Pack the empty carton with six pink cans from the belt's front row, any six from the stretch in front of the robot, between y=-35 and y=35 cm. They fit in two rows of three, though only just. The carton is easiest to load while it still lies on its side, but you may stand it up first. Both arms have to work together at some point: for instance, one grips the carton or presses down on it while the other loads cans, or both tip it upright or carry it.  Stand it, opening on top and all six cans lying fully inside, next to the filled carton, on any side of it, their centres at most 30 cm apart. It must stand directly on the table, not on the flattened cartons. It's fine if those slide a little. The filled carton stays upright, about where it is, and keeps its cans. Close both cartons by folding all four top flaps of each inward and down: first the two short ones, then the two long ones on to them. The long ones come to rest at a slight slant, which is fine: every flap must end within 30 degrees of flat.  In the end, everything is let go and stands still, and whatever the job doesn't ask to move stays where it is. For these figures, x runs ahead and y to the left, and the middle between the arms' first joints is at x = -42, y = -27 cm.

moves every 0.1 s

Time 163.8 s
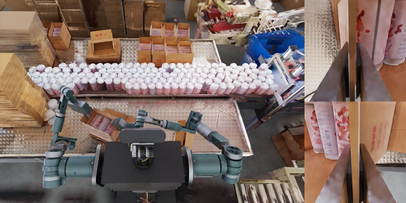C557 R447783370440576524570564469003e571755360 L396782393526596486587470462002e362767339

R499491501e500491506 L500492500
R499496500e501494505 L499497501
hold
hold
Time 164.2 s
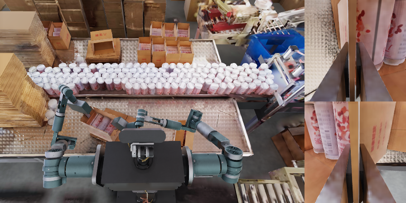C557 R447782371440576524570565469003e571753361 L396780393526596487587471462002e362766340

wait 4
R506499502 L505500501
R511499504500499500498 L511500502
R513499506 L513500503500499500498
R513499506 L512500503
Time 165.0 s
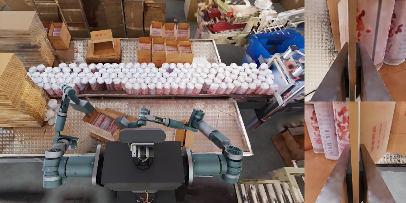C557 R451782372440577524570564470003e576753362 L401780394526596487588471462002e364767341

R513499505500499501498 L513500503
R513499505 L513500503500499500498
R514499505e515496506 L512500503
R513499505501499500498e514495506 L512500503500499500498
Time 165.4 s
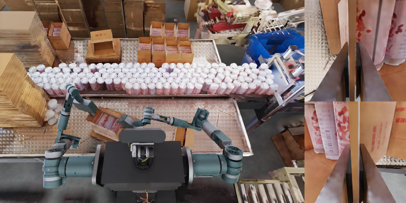C557 R457782374439576523570565471003e582753364 L406781395526596487588471464002e367767343

R512499506 L511500502
R513500505 L512500502
R513499505500499500498 L512500503500499500498
R513499506 L513500503
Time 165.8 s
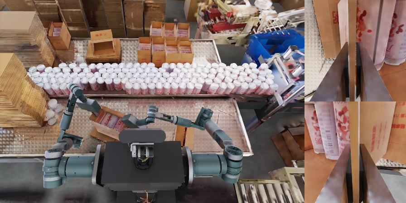C557 R462783376439577522571564471003e588753365 L411781396527596487589471465002e370767345

R513499506 L513500503500499500498e513503503
R514499505500499500498 L512500503e513503503
R514499505 L513499502500498500498
R512499506 L512499502
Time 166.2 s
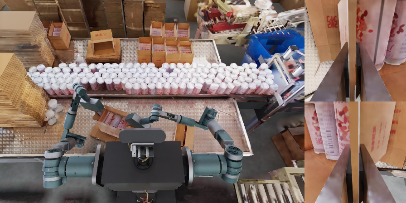C557 R468783377439577521572564472003e594752366 L416781397527596488589471466002e375768346

R512499505500499501498 L512500503
R513500505 L512500503
R514500506501499500498 L513500503501499500498
R513499506 L513500503
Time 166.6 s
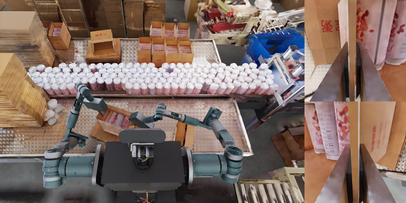C557 R473783380439576520572565474003e600752366 L422781398527596489590471467002e378768348

R513499505 L512500502500499500498
R513499505500499500498 L512500502
R513499506 L513500503
R513499506 L512500503500499500498
